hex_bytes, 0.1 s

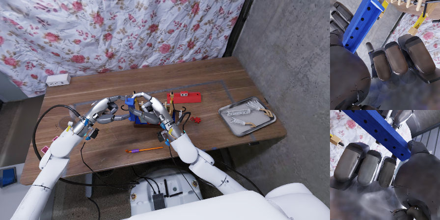R -130 512 376, -99 -10 6, -7 3 -100, 26, tips -45 -138 236, -46 -177 241, -20 -140 138, -1 -141 133, 16 -150 128. L -151 560 384, 94 35 1, 2 -8 100, 49, tips -90 133 214, -90 195 219, -43 153 124, -25 150 119, -9 162 112. Camera 878, 0 83 57, 100 0 0

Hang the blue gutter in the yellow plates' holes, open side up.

800800800800800800FFF80080080080080080080080080080080080080080080080180182380080080075B800800800800800800800800800800800800800800800
